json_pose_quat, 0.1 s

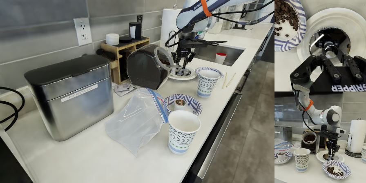R 717 -47 45, 1 0 -100, 34 94 0, 38. Camera 84 562 408, 75 -38 -54, -45 -89 1
{"arm": {"position": [0.717, -0.047, 0.045], "rotation": [0.004, 0.172, 0.985, -0.002], "gripper": 0.038}}

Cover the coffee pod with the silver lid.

{"arm": {"position": [0.714, -0.047, 0.044], "rotation": [0.001, 0.173, 0.985, -0.002], "gripper": 0.000}}
